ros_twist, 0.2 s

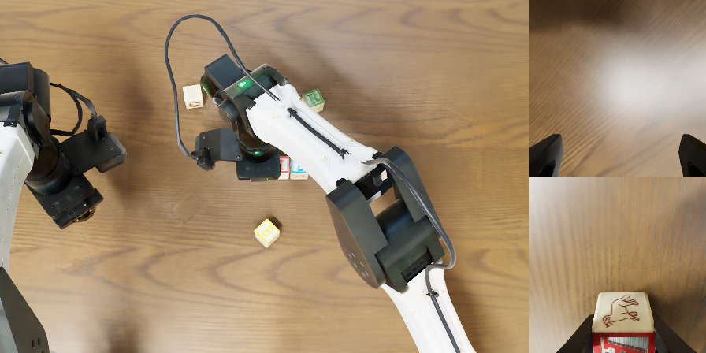R 370 27 23, -2 -1 -100, 100 3 -2, 30. L 285 298 123, -2 0 -100, -76 -65 1, 69. Camera 37 20 914, 34 0 -94, 0 -100 0

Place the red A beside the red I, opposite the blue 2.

right_twist: {linear: {x: 0.004, y: 0.003, z: -0.001}, angular: {x: 0.00, y: 0.00, z: 0.00}}
right_gripper: {position: 0.019}
left_twist: {linear: {x: 0.000, y: 0.000, z: 0.000}, angular: {x: 0.00, y: 0.00, z: 0.00}}
left_gripper: {position: 0.071}
